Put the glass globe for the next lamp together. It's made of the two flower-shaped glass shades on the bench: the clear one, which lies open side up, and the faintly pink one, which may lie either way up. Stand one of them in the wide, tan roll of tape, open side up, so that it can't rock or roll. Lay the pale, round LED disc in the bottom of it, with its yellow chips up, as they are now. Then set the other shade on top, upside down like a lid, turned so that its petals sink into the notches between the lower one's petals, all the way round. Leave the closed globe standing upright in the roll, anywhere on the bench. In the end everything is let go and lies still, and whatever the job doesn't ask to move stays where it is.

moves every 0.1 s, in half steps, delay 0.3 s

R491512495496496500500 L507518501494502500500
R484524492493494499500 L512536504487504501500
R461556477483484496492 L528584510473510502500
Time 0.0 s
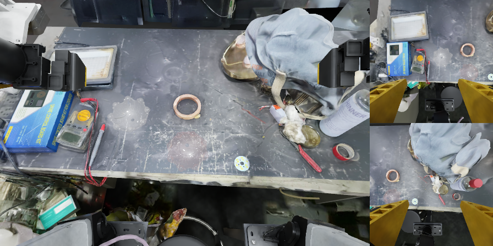C562 R570574309503588547600498497094 L433575310500589546600501498094

R440578468478476494492 L544620517463516504500
R427596458473470492490 L551650520453520506493
R424604455472468490493 L553660520449520508493
R422610452470468489490 L544656517457516506494
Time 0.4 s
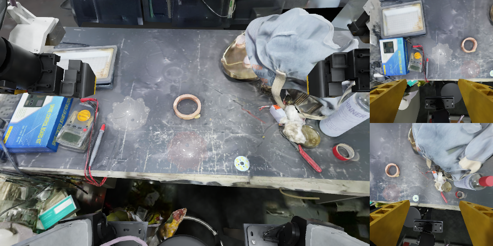C562 R566582306499592539600499503089 L436584310502593536600500493094

R423612453470470489493 L536650514468512506500
R426612455470472489490 L519612505483506505500
R426616456470474489493 L511580500491502504500
R443620467475482491494 L504538500
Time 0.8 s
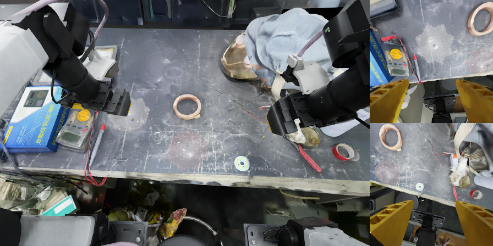C562 R551602298496598519596499526075 L445612313503600509598498481086

R460618475482488492500 L505516502
R481590484489496494500 L504506505
R491564489494500496500 L504504505
R499532496 L504504505
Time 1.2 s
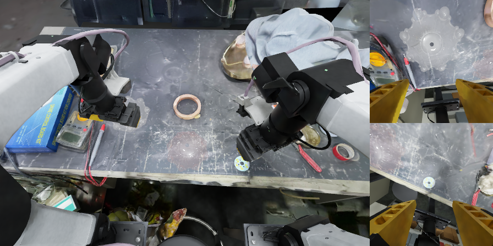C562 R539622292498600502590501543065 L446625313502600502598498479086

R499512498 L504504505
L504504505
L504504505
L504504505
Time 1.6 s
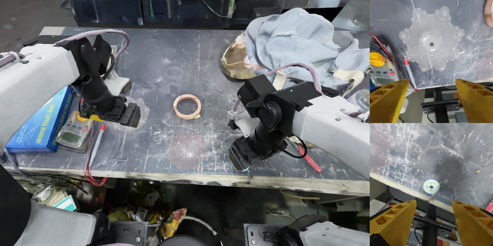C562 R537633290500600498590501544065 L446625313502600502598498479086

L503502501
hold
hold
hold
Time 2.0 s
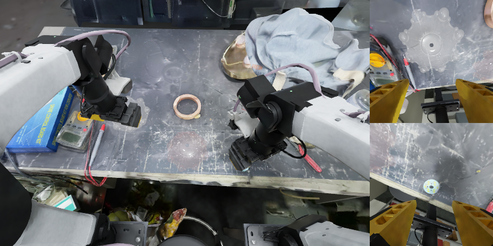C562 R537633290500600498590501544065 L447625313502600503598499479086

hold
hold
R497518499 L501514502
R493536499 L501528502500496500500
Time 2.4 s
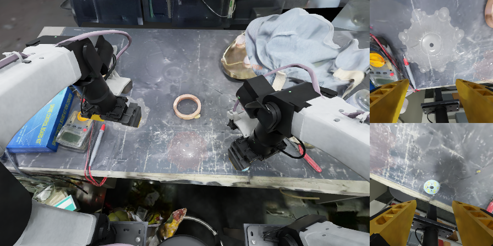C562 R537633290500600498590501544065 L447625313502600503598499479086

R493556494 L501544497
R493568494 L500554496
R497558493 L500548496
R501546491 L500540494
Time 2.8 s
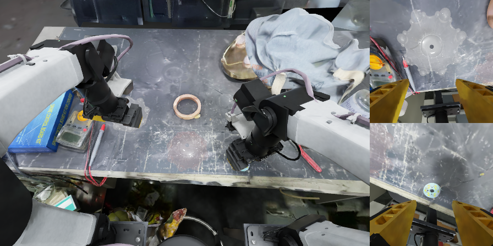C562 R536637291500600500590500544065 L447628314502600504598499480086

R502522495 L500522496
R501508497 L499508498
R501504497
R501504497
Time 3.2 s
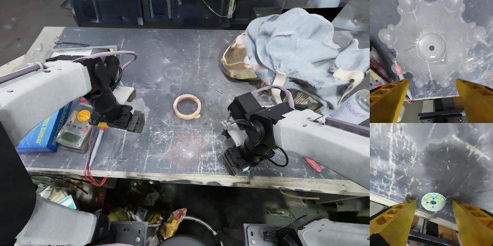C562 R536646290500600499590500544065 L447636314501600503598499481086

R501504497
R501504497
R501504497
R501504497
R501504497
R501504497497500499495 L501498502500498500495
R501504497497500499495 L501498502500498500495
R501504497497500499495 L501498502500498500495
R501504497497500499495 L501498502502500499495
R501504497497500499495 L501498502502500499495
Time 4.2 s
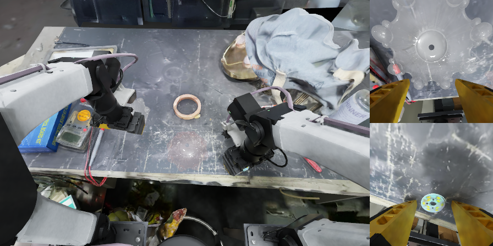C562 R536647290501600499590500544062 L447637313501600502598499481082

R501504497497500499495 L501498502502500499495
R501504497497500499495 L501498502502500499495
R501504497497500499495 L501498502502500499495
R501504497497500499495 L501498502502500499495
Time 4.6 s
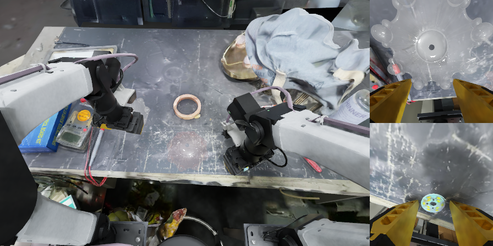C562 R535647290501600499590500544055 L447637313501600502598499482075

R503504497497500499495 L501498502500500500495
R503504497497500499495 L500498500500500500495
R503504497497500499495 L500498500500500500495
R503504497497500499495 L500498500500500500495
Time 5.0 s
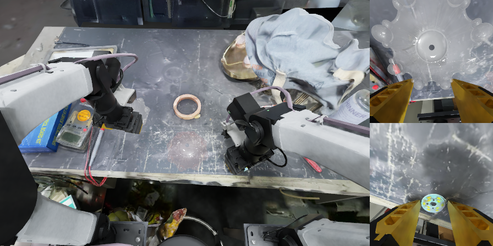C562 R535647290501600499590500544048 L447637313501600502598499482068

R503504497497500499495 L500498500500500500495
R503504497497500499495 L500498500500500500495
R503504497497500499507 L501498502500500500495
R503504497 L501498502500500500495
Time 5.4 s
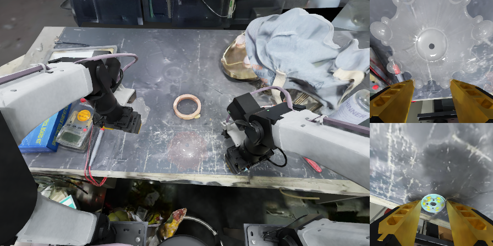C562 R535647290501600499590500544045 L447637313501600502598499482062

R503504497 L501498502500500500507
R503504497
R503504497
R503504497
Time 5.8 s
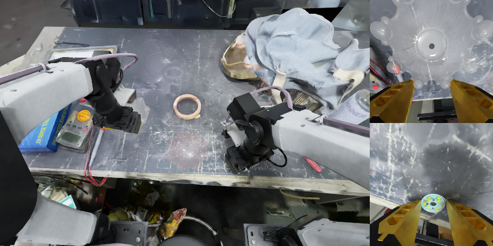C562 R535647290501600499590500544045 L447637313501600502598499482061

R503504497
R503504497
R503504497
R503504497
R503504497
R503504497
R503504497
R503486497497500499490 L501480502502500499490
R503470497 L500462500
R498440516503500501490 L509420507
R491410547510500504490 L519386514506498500490
R484408593521502509490 L562386531513492499490
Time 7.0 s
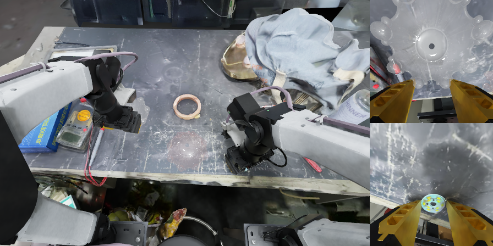C562 R536647289502600497590500544044 L447636313501600501598499482061

R483424617523500510490 L598402540515486500490
R488444621519502510490 L632442539510480498490
R493458615514500507490 L645480539504472499490
R493458615514498507490 L651504536499466498490
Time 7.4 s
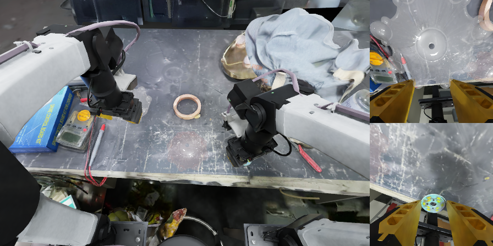C562 R535637295501600498590500543044 L453620315500600500598500481061

R491456618514498507490 L652504536500464500490
R491456618514498507490 L625520532502466499490
R491456618515498509490 L600540529504468499490
R491456616515500509490 L550552517500476500490
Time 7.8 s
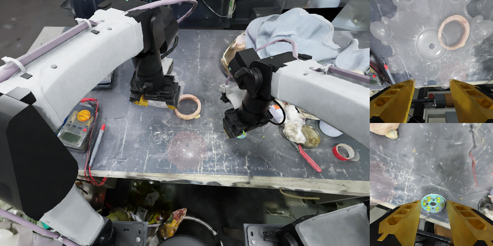C562 R533632313499600504591499541044 L480616322500600502599500487061

R493454615515500509490 L521552515502482499490
R493460595515498509490 L501530508503490501490
R497464577512498508490 L492520497499494503490
R499470546507498508490 L489516494
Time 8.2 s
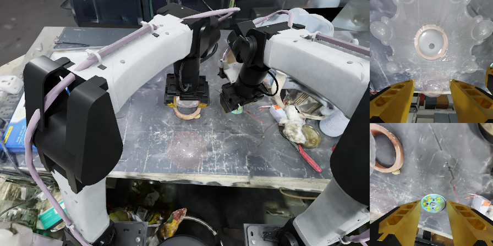C562 R532628331498600509592499539044 L496623325500600502600500498061

R499476529505498507490 L489514494
R500478515505498507490 L491514493
R500478515505498507490 L491514493
R500478515505498507490 L489514494
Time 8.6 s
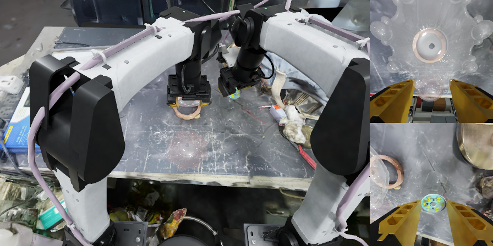C562 R531626341497599513592498539044 L497624326501600503600499501061

R500478515505498507490 L491514493
R500480515505498507490 L489514494
R499480513505498507490 L489514494
R499480513505498507490 L491514493
R499480513505498507490 L491514493
R499480513505498507490 L489514494
R499480513505498507490 L489514494
R499482513505498507490 L491514493
R499488509 L489514494
R499492503 L489514494
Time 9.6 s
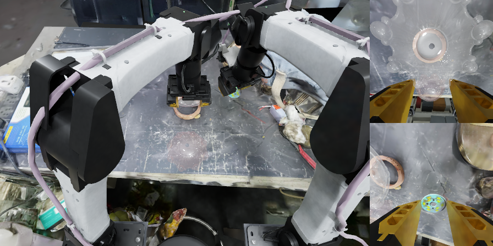C562 R531626341496599513592498539044 L497624326501600503600499502061

R499494503 L491514493
R499494503 L491514493
R499494503 L489514494
R501494502 L489514494
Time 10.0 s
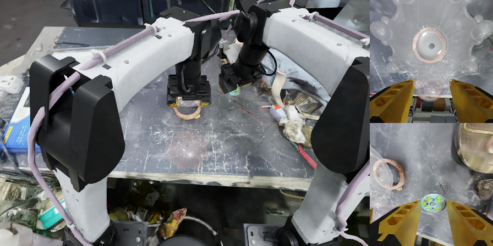C562 R531624342494599514592500539044 L497624326501600503600499502061

R501494502 L489514494
R501494502 L491514493
R501494502 L491514493
R501494502 L492510497
R501494502 L492510497
R499494503 L493510499
R499494503 L493510499
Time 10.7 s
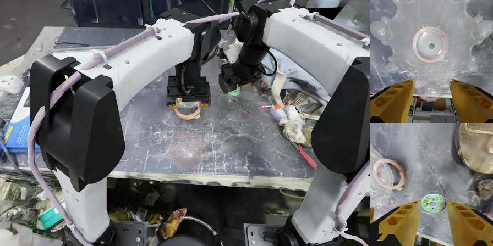C562 R531624342494599514592500539044 L497625326501600502600499502061

L493508499
L493508499
L493508499
L493508499
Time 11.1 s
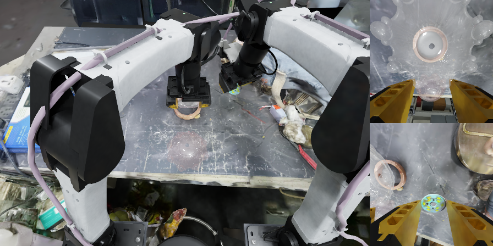C562 R531624343494599515592500539044 L497625326501600502600499502061

L491520495
L491530493496498501490
L490534491
L493534494
L494532496
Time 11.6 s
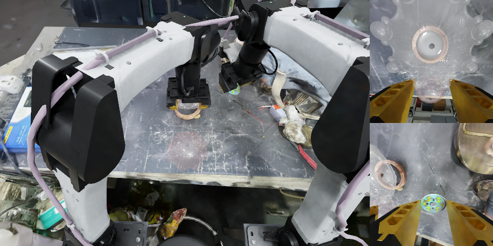C562 R531624343494599514592500539044 L496627325500600502600500502061

L494528496
L497518499
L495510498
L497506499
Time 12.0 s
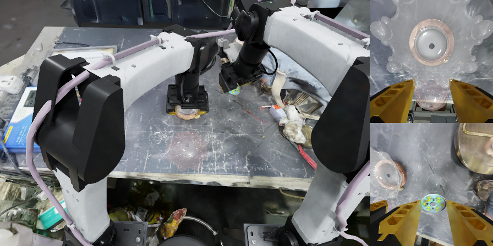C562 R531624343494599514592500539044 L496633325500600501600500502061

L497506499
L496504500
L497506499
L497506499
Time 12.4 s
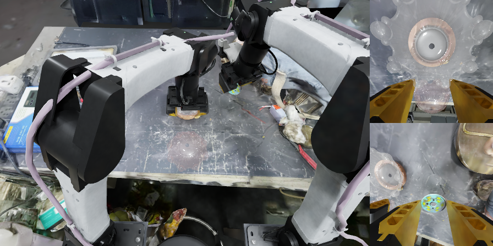C562 R531624343494599514592500539044 L496634324500600501600500502061

L497504499
L497504499
L497504499
L497504499
L497504499
L497504499
L497504499
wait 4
L500502500498498501520
L500502500498498501520
L500500500498498501513
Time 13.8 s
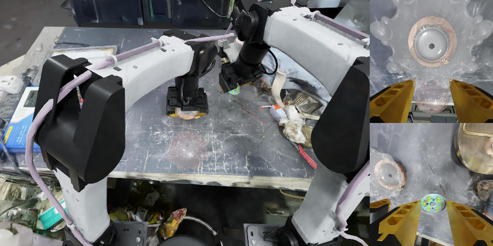C562 R531624343494599514592500539044 L495634324499600501600500502061

hold
hold
hold
L500484500
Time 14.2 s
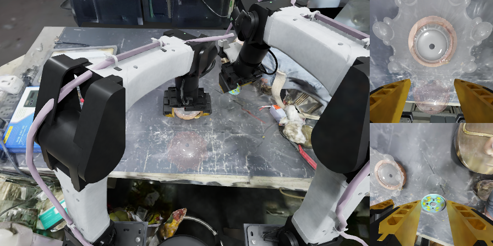C562 R531624343494599514592500539044 L495634324499600501600501503079

L503466501
L496428506504502499500
L491398510509502496500
L450398509519502494500
L408404511530502494500
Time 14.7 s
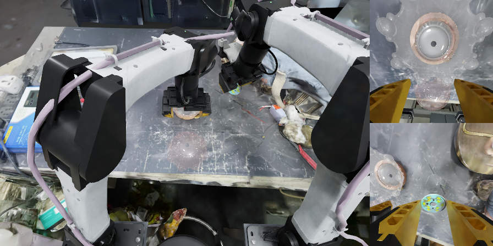C562 R531624343494599514592500539044 L495632323498600498600502503079

R481498497499500498490 L363414502535504497500
R464496495 L345430496539508501500
R424492494495500498490 L347448490536510505505
R388494489492500497490 L355456487531514507505
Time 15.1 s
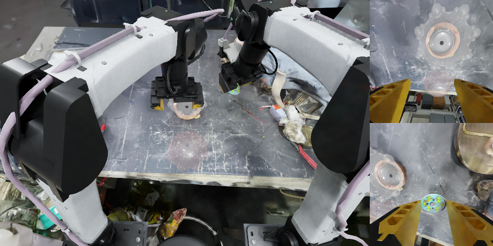C562 R531624343494599514592500539044 L486621324500600504600500506079

R365504492491502495490 L392466490524514506500
R364516488488506492490 L425474489517516506500
R384534491488510492490 L465482493510516504500
R402550497492512490490 L486488493508514503500
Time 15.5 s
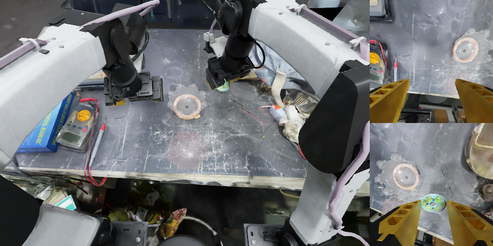C562 R518618341492599513590501543044 L461613323500597522600498509084

R444566499494512490490 L496488495507510501500
R474578500494510491490 L498486494507506501500
R496562501496510491490 L498484494506506500500
R508552493493508488490 L498484494506504500500
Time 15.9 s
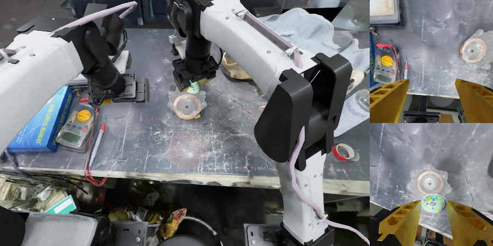C562 R498619339493599508590503544044 L455612323500597526600499504084

R510544492494506490490 L498484494506504500500
R508544493494504490490 L496484495506504500500
R508544493494502490490 L498484494506504500500
R508540493494502490490 L498484494506504500500
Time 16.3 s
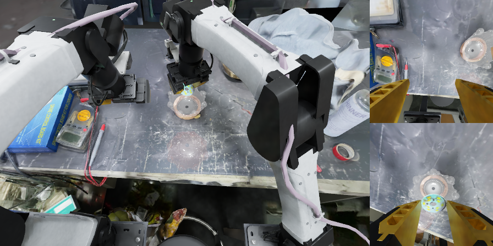C562 R495623341492599510591503541044 L455612323500597526600499504084

R508540493494502490490 L498484494506504500500
R508540493494502490490 L498484494506504500500
R508540493494502490490 L498484494506504500500
R508540493494502490490 L499488496504504500500
R506536493494502491490 L497494497
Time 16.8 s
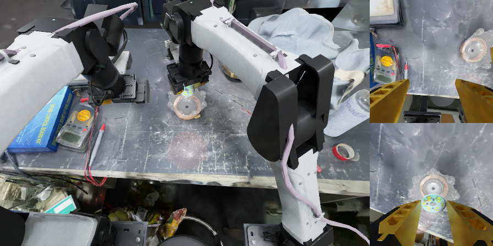C562 R495623341492599509591503541044 L455612323500597526600499503084

R502528495495502493490
R499514496
R497506497
R497504497
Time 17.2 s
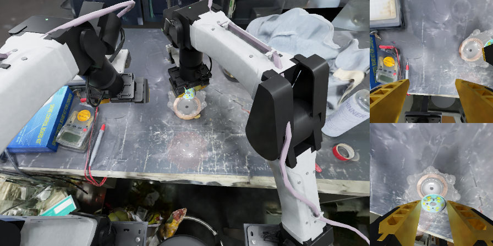C562 R496627340496600507592501540044 L455610322500596528600499502084

R497504497
R497504497
R497504497
R497504499
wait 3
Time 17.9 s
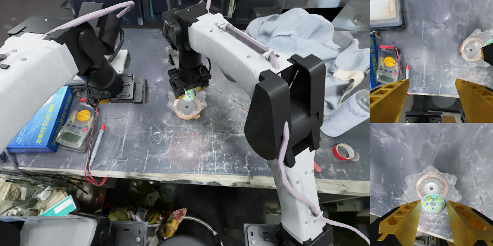C562 R496628340497600507592500540044 L454610322500596528600500502084

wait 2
R496508500495500498490
R491518499490500496490
R488532503490500496490
R485536506493500499490
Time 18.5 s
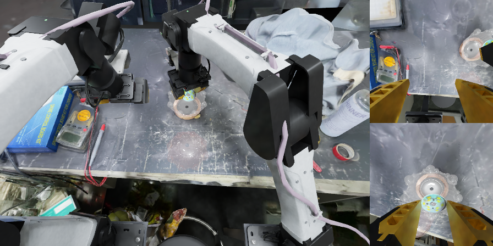C562 R496628339497600506592500540044 L454610322500596528600500502084

R489528504
R491520504
R493506503
R497504497
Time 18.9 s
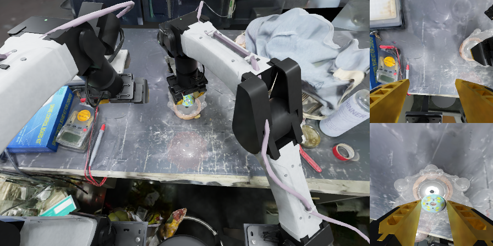C562 R495636339502600499592499540044 L454610322500596528600500502084

R499500496
R497498497
R497498497
R497498497
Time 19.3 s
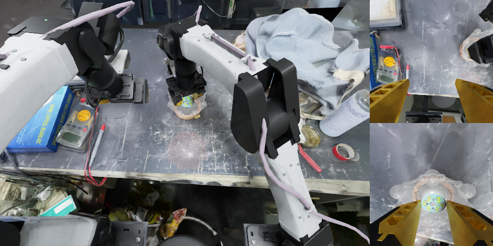C562 R495638340501600500592499540044 L454610322500596528600500502084

R497498497
R497498497
R497498497
R497498497
R497496499
R497496499
R497494499
R500494500
R500494500
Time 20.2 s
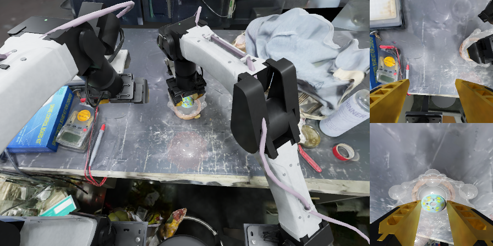C562 R495638339502600499592499540044 L454610322500596528600500502084

R500494500
R498494501
R498494501
R498494501
R498494501
R498494501
R498494501
R498494501
R498494501
R498494501
R498494501501500502514
R498494501
R498494501501500502496
R497504497499500503491
R497504499
R501502497
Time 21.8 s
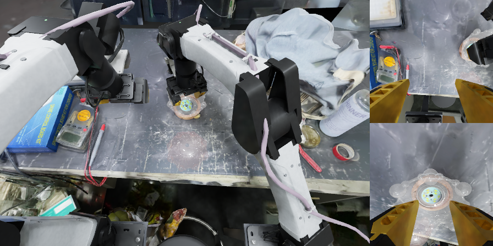C562 R495637340502600501592498540053 L454610322500596528600500502084

hold
hold
R502482499503500501500
R502464499505500502500
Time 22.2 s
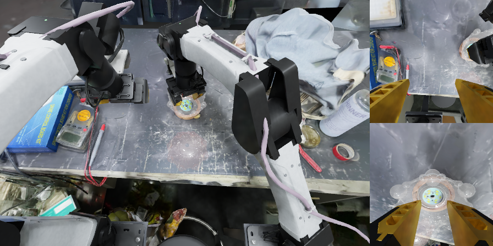C562 R495637340501600500592499540046 L454610322500596528600500502084

R503426497516498507500
R504386494524498512500
R507380475533492517506
R510398459536486520506
R520440432529478518509
R525472419525474514506
R531488406525468514510
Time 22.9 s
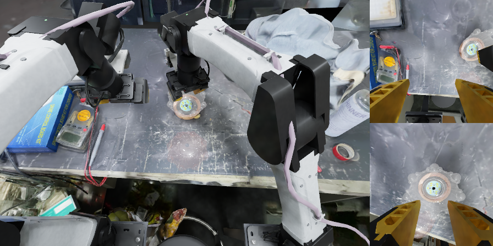C562 R495626337493599511591502541050 L454610322500596528600500502084

R530488397526466517508
R530482387532462520512
R529482380535458523509
R530490371536456524513
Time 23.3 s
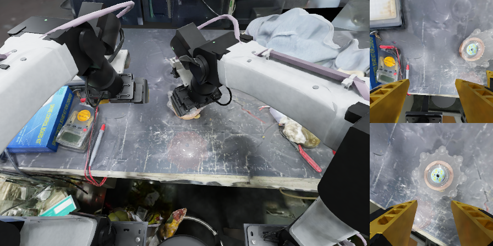C562 R499623324481595526586503551062 L454610322500596528600500502084

R531500369536454524509
R523536398528462517507
R512568428522470511500
R507578463509482501500
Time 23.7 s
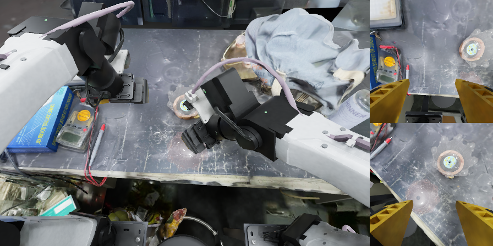C562 R505622303461584539575504567079 L454610322500596528600500502084

R506570476500488496500
R500532494502492499500
R500518496501494497500
R501506497
